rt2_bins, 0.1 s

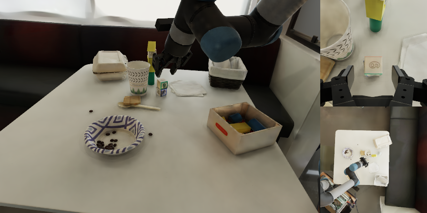R 552 -171 103, 44 -24 -87, -47 -88 0, 50. Camera 226 386 355, 45 -72 -52, -84 -54 3

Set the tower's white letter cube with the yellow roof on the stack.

0 137 123 137 135 137 121 105
